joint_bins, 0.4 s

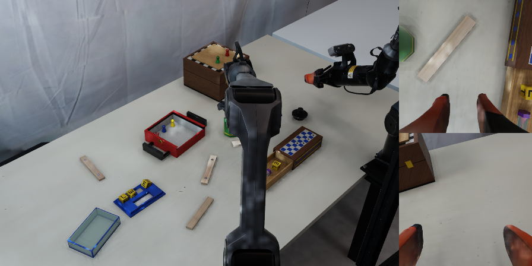R joints -30 94 -15 -31 -49 23, 322 -388 106, 89 -8 -45, -19 -96 -20, 71. L joints -36 123 -93 -15 56 45, 305 -53 85, 2 -26 -97, -99 -16 2, 23. Camera -301 715 870, 56 -54 -63, -70 -72 0

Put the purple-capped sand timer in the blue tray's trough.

128 128 128 128 128 128 182 112 114 151 146 131 113 58
